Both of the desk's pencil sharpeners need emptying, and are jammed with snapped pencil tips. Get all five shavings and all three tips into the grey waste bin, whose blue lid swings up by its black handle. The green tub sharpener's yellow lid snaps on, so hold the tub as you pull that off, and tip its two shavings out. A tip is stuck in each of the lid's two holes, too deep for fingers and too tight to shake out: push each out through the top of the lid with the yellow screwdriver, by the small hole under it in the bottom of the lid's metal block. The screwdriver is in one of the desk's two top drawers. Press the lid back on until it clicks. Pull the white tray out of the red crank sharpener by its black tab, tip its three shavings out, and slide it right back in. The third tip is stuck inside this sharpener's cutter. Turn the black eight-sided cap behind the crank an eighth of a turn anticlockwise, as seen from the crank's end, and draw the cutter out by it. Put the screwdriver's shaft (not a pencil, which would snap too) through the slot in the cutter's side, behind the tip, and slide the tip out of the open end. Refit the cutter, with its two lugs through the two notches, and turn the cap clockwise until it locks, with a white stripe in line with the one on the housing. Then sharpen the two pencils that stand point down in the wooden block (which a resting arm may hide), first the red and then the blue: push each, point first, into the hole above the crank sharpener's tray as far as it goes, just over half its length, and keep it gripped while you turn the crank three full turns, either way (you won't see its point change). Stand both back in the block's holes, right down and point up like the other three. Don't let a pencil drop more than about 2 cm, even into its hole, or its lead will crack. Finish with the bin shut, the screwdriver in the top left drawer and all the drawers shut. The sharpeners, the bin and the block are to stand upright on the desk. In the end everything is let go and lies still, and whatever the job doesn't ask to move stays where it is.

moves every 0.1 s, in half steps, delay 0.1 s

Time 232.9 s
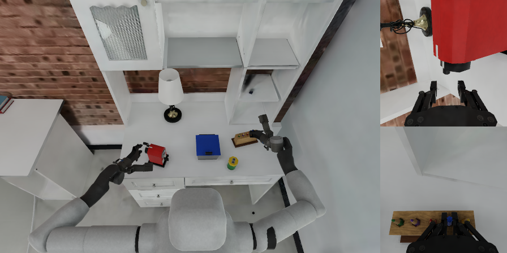C556 R599778432479565573596501527007e626726305 L431768394526550583486587452034e378710272

R498428502
R500410502
R498400504
R500402504e498488508
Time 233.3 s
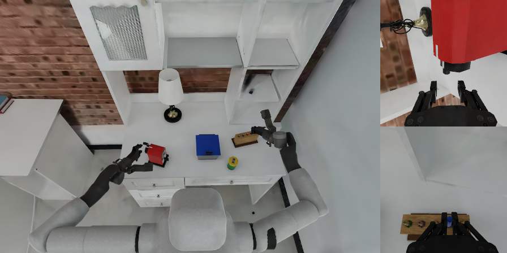C556 R599766432479565573596501527007e627723304 L431768394526550583486587452034e378710272

R498440504e498498506
R496474504
R496498500
hold
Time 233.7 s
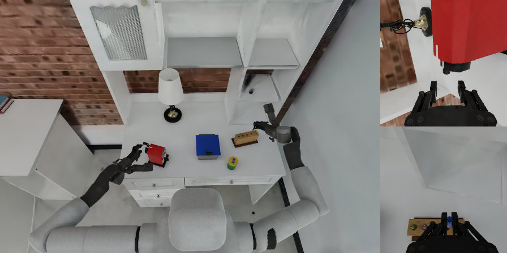C556 R600756432480564574596501526007e627722305 L431768394526550583486587452034e378710272

hold
R480502499506488490493
R462504500511476479493
R452506498511470475493
R456504498511472475493
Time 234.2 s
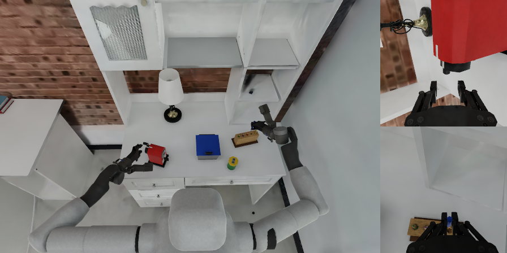C556 R595756432477563575593490536007e627721305 L431768394526550583486587452034e378710272

R454504498513472475493
R452506496513470475493
R454508492511470475493
R456506492511472475493
